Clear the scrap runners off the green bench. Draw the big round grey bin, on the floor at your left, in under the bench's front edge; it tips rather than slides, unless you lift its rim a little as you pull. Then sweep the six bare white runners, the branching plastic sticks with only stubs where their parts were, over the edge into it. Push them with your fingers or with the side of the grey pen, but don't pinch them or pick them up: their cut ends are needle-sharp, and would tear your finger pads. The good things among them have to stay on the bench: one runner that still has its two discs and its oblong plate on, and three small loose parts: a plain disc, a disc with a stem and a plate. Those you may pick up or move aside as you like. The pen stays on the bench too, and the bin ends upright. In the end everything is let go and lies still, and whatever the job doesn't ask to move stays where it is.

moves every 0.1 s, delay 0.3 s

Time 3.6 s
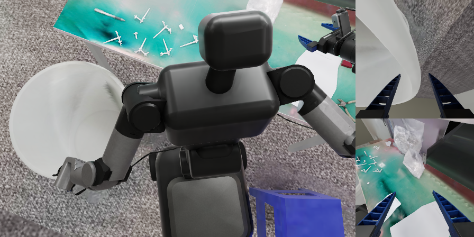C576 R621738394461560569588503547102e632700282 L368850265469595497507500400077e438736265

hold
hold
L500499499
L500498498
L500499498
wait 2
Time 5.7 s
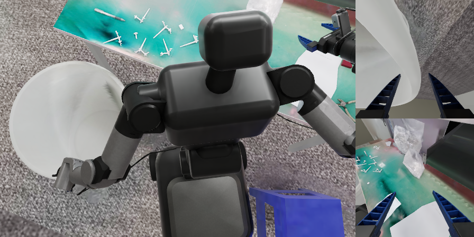C576 R621738394461560569588503547102e632700282 L368850264470595498507500400076e437737266

L501501500
L501501499
hold
hold
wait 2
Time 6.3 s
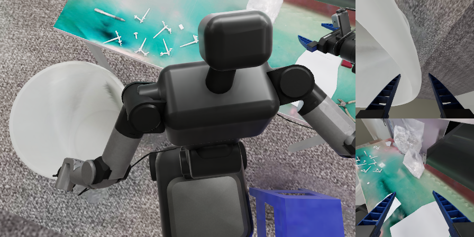C576 R621738394461560569588503547102e632700282 L368850265469595498507501400076e437738266

hold
hold
L501500499
L501499498
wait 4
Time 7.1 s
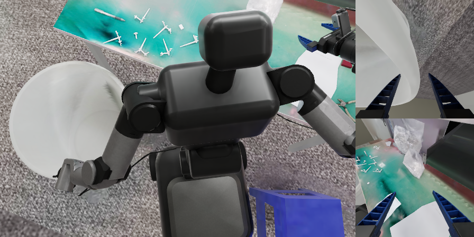C576 R621738394461560569588503547102e632700282 L368850264469595498508500400076e437737266

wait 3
Le489490499
Le478480500
L502501497497502500500e473477505
L503501496e471478510
L497496496e469478515
L487491495500498502500e472481515
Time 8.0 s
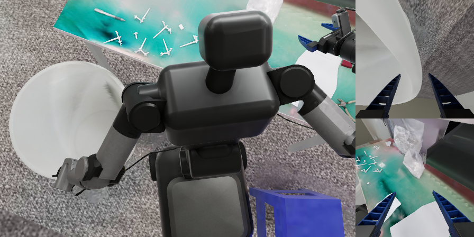C576 R621738394461560569588503547102e632700282 L368850265469595499508501400076e432733266

L484489494500497504500
L481488489499495505500
L481487488499495505500
L481487490500495505500e487488506
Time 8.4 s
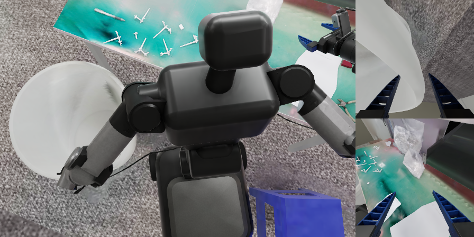C576 R621738394461560569588503547102e632700282 L373853267473596500503501400076e426729269

L481487490500495505500e486488506
L480487487498495506500
L479486485497495506500
L488491490500493503500
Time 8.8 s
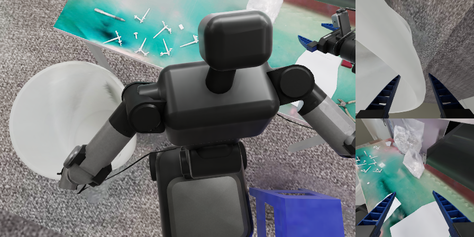C576 R621738394461560569588503547102e632700282 L373854268473596501503502400076e425729270

L493495493501494502500
L494496495500495502500
L496497497500496501500
hold
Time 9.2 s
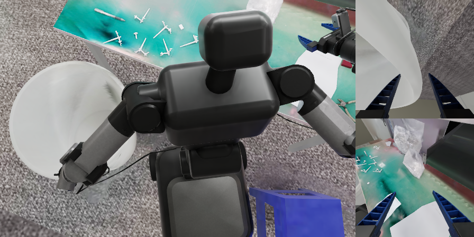C576 R621738394461560569588503547102e632700282 L369851265470595499503500400076e423727271

hold
hold
hold
L499500500501499500460
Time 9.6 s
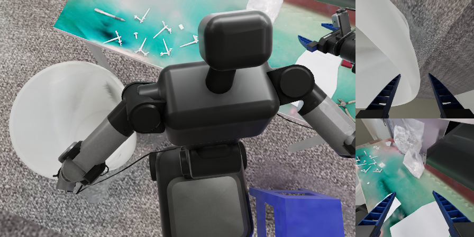C576 R621738394461560569588503547102e632700282 L368850264469595498506500400076e422726271

L500500501501498500460
L500499500500498500460
L500500500500500500475
L501498504499500500487
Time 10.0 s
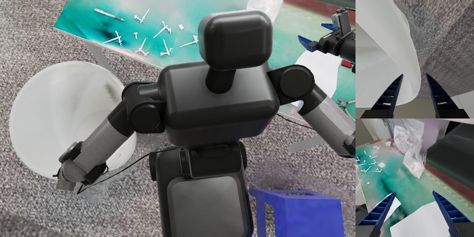C576 R621738394461560569588503547102e632700282 L368850264469595498508501400053e422726271

L501495509499499500486
L507493512498499499486
L507491516499498500490
L517493515499496500490
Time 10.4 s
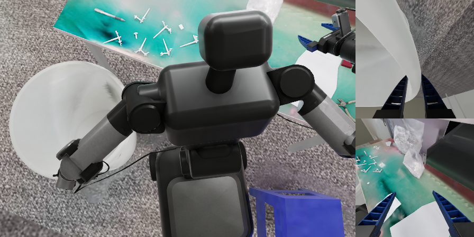C576 R621738394461560569588503547102e632700282 L368850265469595497509499400032e419724274

L525496514500494501490
L536498514500491500490
L542498516501489500490
L543499519501489501490
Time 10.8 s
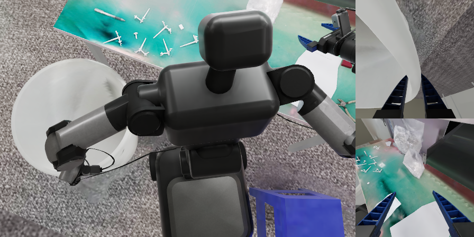C576 R621738394461560569588503547102e632700282 L375847269470595493515497401032e410717284

L542499520501489501490
L540498523501489501490
L539498525501488501490
L539499526501488501490
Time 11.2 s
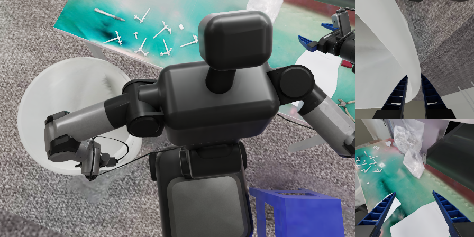C576 R621738394461560569588503547102e632700282 L394847273472595488530497405032e407716290

L539499528501489501490
L538499530501489501490
L537499531501488501490
L535499533502488501490
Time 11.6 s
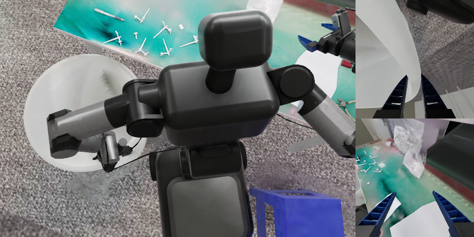C576 R621738394461560569588503547102e632700282 L412847281474595483545496411032e408719293

L535499535502488501490
L533499536501488501490
L532499538501488501490
L530499540501488501490
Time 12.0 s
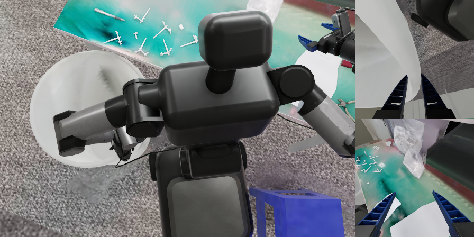C576 R621738394461560569588503547102e632700282 L429847292477595479559496419032e410727295

L529499542502488501490
L528499544502488501490
L525499544501488501490
L523499545501488501490
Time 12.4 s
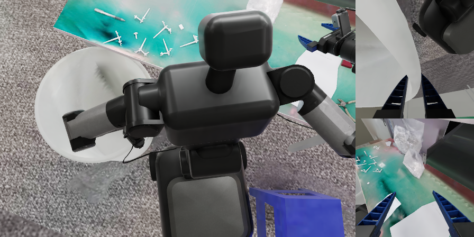C576 R621738394461560569588503547102e632700282 L444847305481595475572496430032e415737300

L521499546502488501490
L519499547502488502490
L517499548501488502490
L513499546501489502490
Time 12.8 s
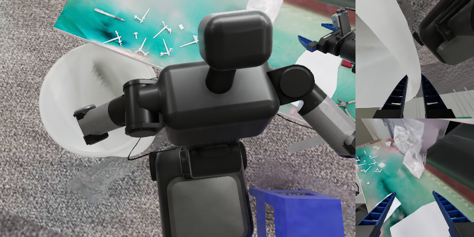C576 R621738394461560569588503547102e632700282 L456847321486595472582496443032e422746308

L510499542501489502490
L505500533501491502490
L502500526501493502490
L500502514501496503490
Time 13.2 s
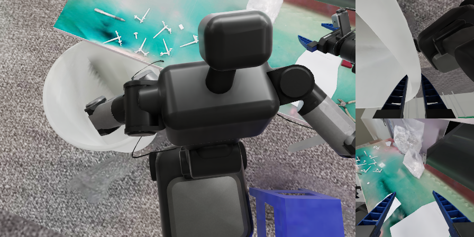C576 R621738394461560569588503547102e632700282 L466846338490595470590495456032e430753318

L500504509502497504490
L497502506501498503490e500498508
L493500504e496496507
L492499503
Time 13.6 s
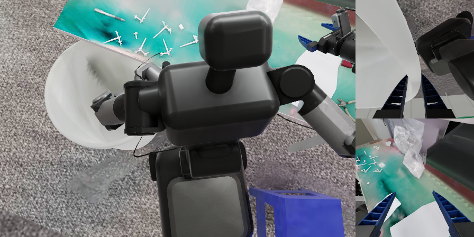C576 R621738394461560569588503547102e632700282 L470847345492595470593496463032e435755323

L492499503
L492499503
L492499503
L492499503
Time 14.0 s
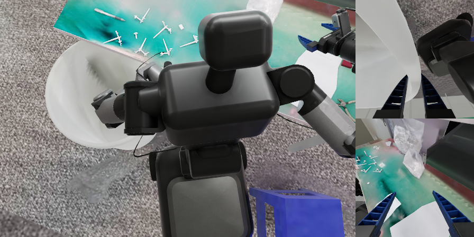C576 R621738394461560569588503547102e632700282 L471848346492595470593496464032e435755325

L492499503
L492499503
L492499503
L492499503
L492499503
L492499503
L492499503501499502540
L492499503501499502540
L494499502501500502533
L496499502500500502513
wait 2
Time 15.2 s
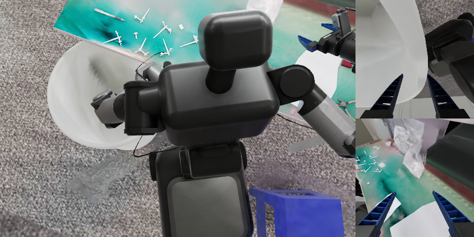C576 R621738394461560569588503547102e632700282 L469848346491595471593498464068e435755325

hold
hold
L496501483501506498500
L492502468502513497500
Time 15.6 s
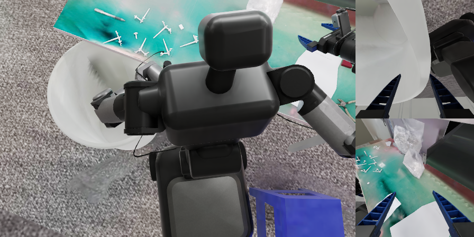C576 R621738394461560569588503547102e632700282 L468847347490595471593499464076e434754324

L480502451502520496500
L473502446503524495500
L462501445502525496500
L458500449502525495500
L451499456503524495500
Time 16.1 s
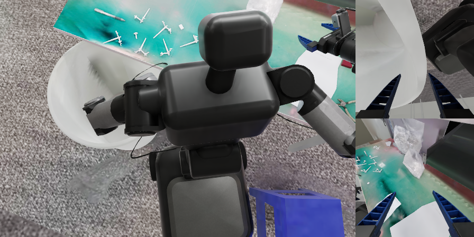C576 R621738394461560569588503547102e632700282 L463848334489597478583497444076e426749315

L448499457502524496500
L445499464502525496500
L442499468502525496500
L437499475503524497500
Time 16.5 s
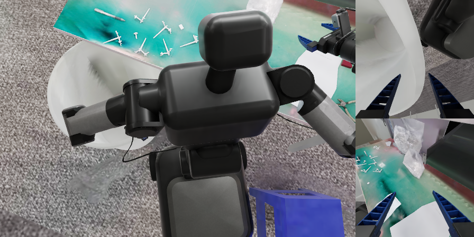C576 R621738394461560569588503547102e632700282 L445849316490599487557495418076e412733303

L436499479503524496500
L435500486502525496500
L434502490502525497500
L447504499503519497500
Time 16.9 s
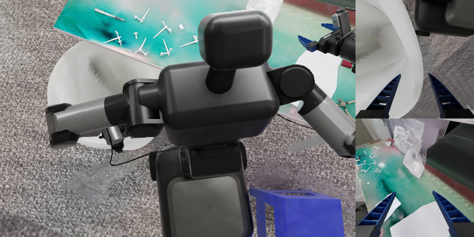C576 R621738394461560569588503547102e632700282 L422849306494600495523497403076e405718300

L458505500502515498500
L480504502501508499500
L493501500
hold
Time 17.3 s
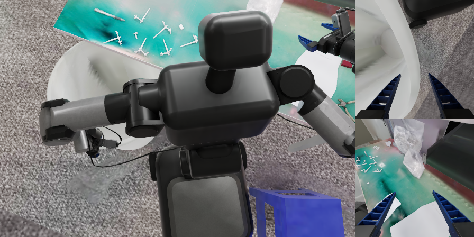C576 R621738394461560569588503547102e632700282 L398850303499600500492500400076e404713301

hold
hold
L506500502500501500460
L512501503500502500460
L509500503500502500460
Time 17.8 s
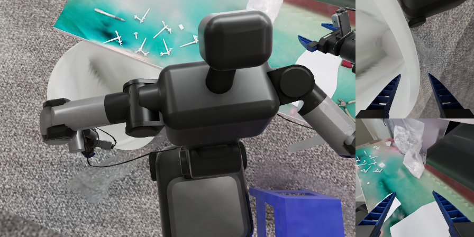C576 R621738394461560569588503547102e632700282 L395850303500600500487500401076e404715302

L502500502500501500476
L501497506500501500488
L502494512499500500489
L507492515499499500489
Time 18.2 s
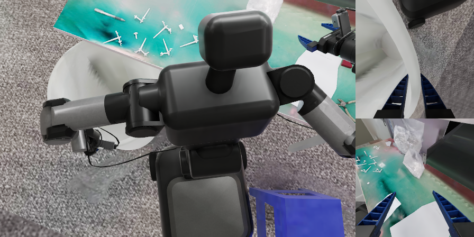C576 R621738394461560569588503547102e632700282 L398850303500600500486500401030e404714302

L512492515499499500489
L519493513501496500490
L525495512502494501490
L534497510501492501490
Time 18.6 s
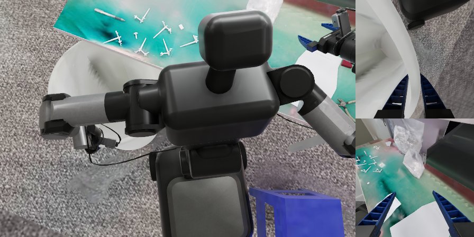C576 R621738394461560569588503547102e632700282 L401849304500600497488497401030e403713306

L543498509501491499490
L549499510502490498490
L549500511502490499490
L549500514502490499490
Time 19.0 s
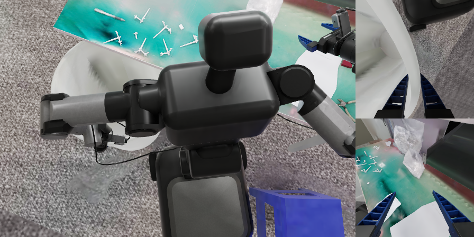C576 R621738394461560569588503547102e632700282 L412847305498600496498496400030e403712305

L547499517502490499490
L546499520503490499490
L545499522503490499490
L541499523503491499490
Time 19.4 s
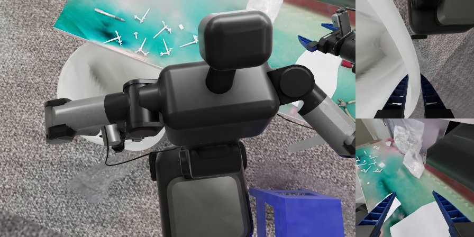C576 R621738394461560569588503547102e632700282 L431847306499600495513495401030e405717303

L536499523503492500490
L528500519502494500490
L521500517503496500490
L511502512503498501490
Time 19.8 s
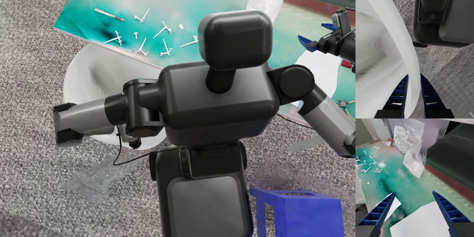C576 R621738394461560569588503547102e632700282 L449847310501600495528495404030e408726302

L507504507504499501490
L502503507503500500490
L499501509
L497500511
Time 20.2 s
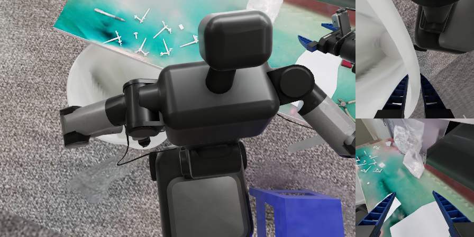C576 R621738394461560569588503547102e632700282 L457847311501600496533496406030e411732301

L497500511
L497500511
L497500511
L497500511
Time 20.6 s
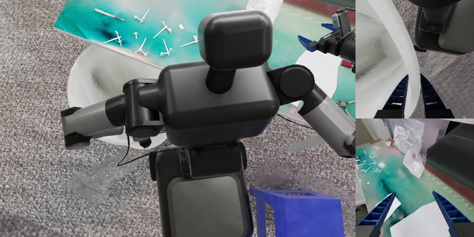C576 R621738394461560569588503547102e632700282 L458848311501600496534496406030e412733300

L497500511
L497500511
L497500511
L497500511
L497500511
L497500511
L497500511503500501537
L497500511503500501537
L498499508502500501526
L499499505501500500506
L498500505
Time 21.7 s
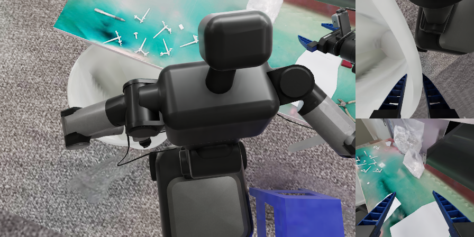C576 R621738394461560569588503547102e632700282 L458848312501600497534497406050e412733301

L498500504
L499500504
L500485501
L501471498499500500500
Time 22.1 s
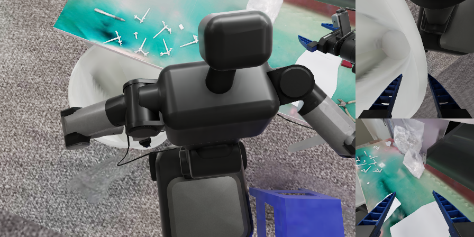C576 R621738394461560569588503547102e632700282 L457848312501600498534497406068e412732301

L500462509501497497500
L499460518503494494500
L494459536506490491500
L491460548507487489500
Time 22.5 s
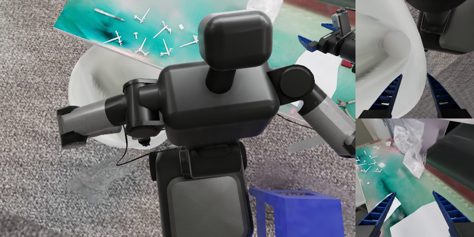C576 R621738394461560569588503547102e632700282 L457840314502600498534498406067e409727301

L488460556509486489500
L489459555509486489500
L489459554509487489500
L490459555509487489500
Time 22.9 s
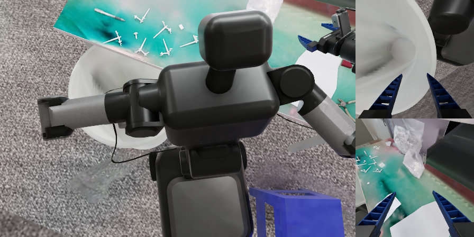C576 R621738394461560569588503547102e632700282 L455824330515598509549500413067e403708305

L491459554508486489500
L491459554508486490500
L494458553507488493500
L496456553507489495500
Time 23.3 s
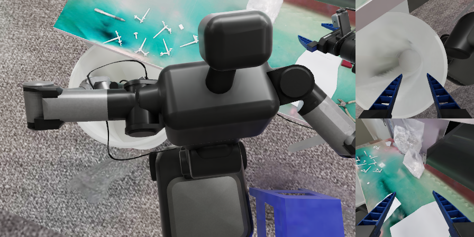C576 R621738394461560569588503547102e632700282 L452806354529592526565501424067e402690309

L500456552507490495500
L502457548506490495500
L502466537504492497500
L500476528503494498500
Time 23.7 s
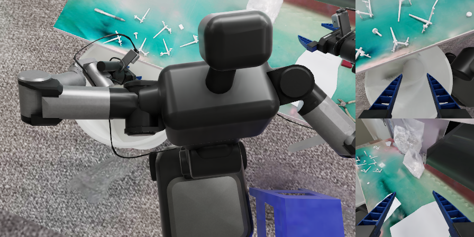C576 R621738394461560569588503547102e632700282 L450788377533585541578500437067e404679311

L500489513501497499500
L500498503
L500502498
L500502498
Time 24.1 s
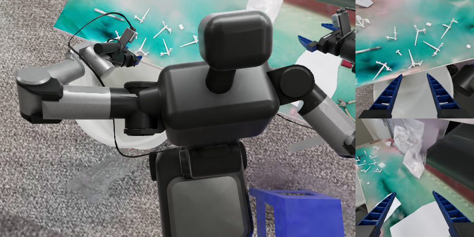C576 R621738394461560569588503547102e632700282 L451775391532581550584501445067e404676312

L500502497
L499502497
L499502498
L500502498
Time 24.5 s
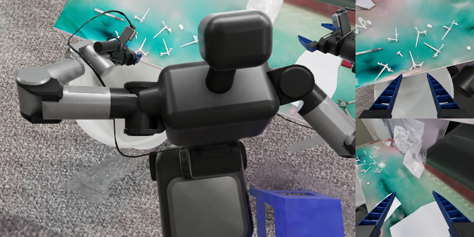C576 R621738394461560569588503547102e632700282 L451774392532581550584501446067e404676312

L500502499
hold
hold
hold
hold
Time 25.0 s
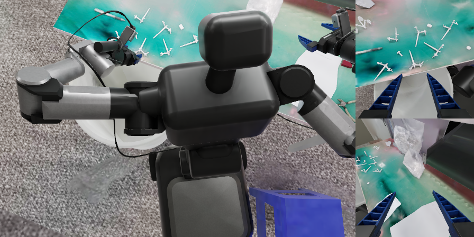C576 R621738394461560569588503547102e632700282 L451775392532581550584500446067e404677312

L505502515495495502467
L511504529490491504467
L522498551487488505481
L525500561483485507500
L527503558484485507500e537563593
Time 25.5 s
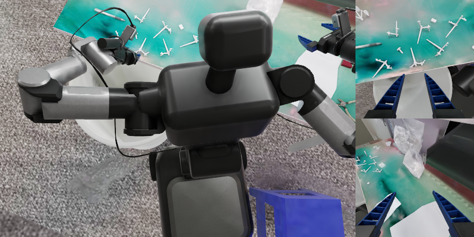C576 R621738394461560569588503547102e632700282 L451777394526586545587499451046e404684317

L527507550485487507500e547540584
L517516526493494503500
L506523507
L499527493
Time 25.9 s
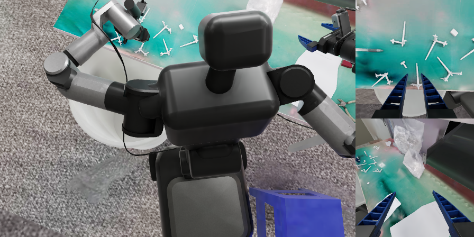C576 R621738394461560569588503547102e632700282 L458780413509596527596499471035e410710341

L500525489
L500515485
L500505482
L498500479
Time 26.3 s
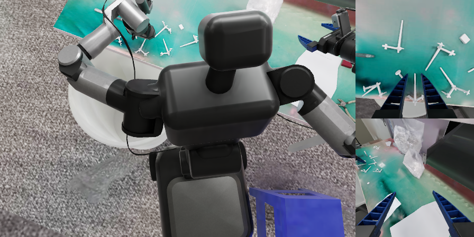C576 R621738394461560569588503547102e632700282 L461789416507597524597500474035e416717349

L498500474
L498499469
L498499466
L497499460
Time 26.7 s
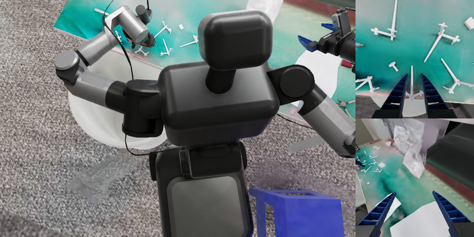C576 R621738394461560569588503547102e632700282 L460792408507597524597500474035e413717344

L497499455
L497499453
L496498453
L500477473500506500500
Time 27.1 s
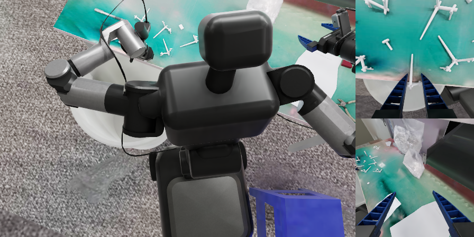C576 R621738394461560569588503547102e632700282 L459792392507597524597500474035e407712334

L503456493499511500500e496470494
L520461524502513500500e505504522
L535479540502513501500
L539490538502511499500
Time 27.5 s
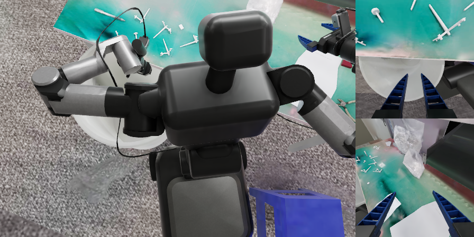C576 R621738394461560569588503547102e632700282 L458787377508597521595499469035e403705326

L531495530501509499500
L515499515500504500500
L506498505
hold
